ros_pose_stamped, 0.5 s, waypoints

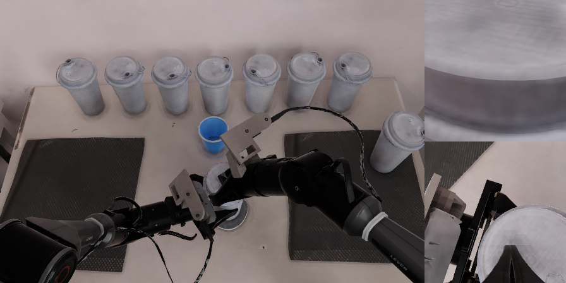R 315 -20 182, 37 52 -77, 62 -76 -21, 0. L 325 -19 75, 36 -86 -35, -92 -39 2, 69. Camera -2 -14 848, 52 2 -86, -1 -100 -3
right_pose: {position: {x: 0.3145, y: -0.0203, z: 0.1817}, orientation: {x: -0.898, y: -0.285, z: -0.268, w: 0.203}}
right_gripper: {position: 0.0000}
left_pose: {position: {x: 0.3252, y: -0.0187, z: 0.0747}, orientation: {x: 0.689, y: -0.450, z: 0.470, w: 0.320}}
left_gripper: {position: 0.0689}

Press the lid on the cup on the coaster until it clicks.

right_pose: {position: {x: 0.3169, y: -0.0194, z: 0.2024}, orientation: {x: -0.892, y: -0.281, z: -0.286, w: 0.209}}
left_pose: {position: {x: 0.3253, y: -0.0187, z: 0.0747}, orientation: {x: 0.689, y: -0.449, z: 0.470, w: 0.320}}
left_gripper: {position: 0.0643}
